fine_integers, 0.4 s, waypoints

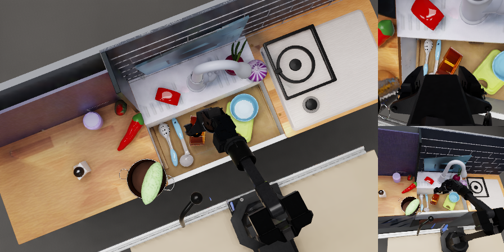R 277 62 66, 16 26 -95, 6 -97 -25, 56. Camera 189 117 1278, 8 -2 -100, -37 -93 -1
27745,6207,6619,-28707,-568,-2435,5600

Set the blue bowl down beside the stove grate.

27072,1269,3399,-30926,-4417,-856,3866
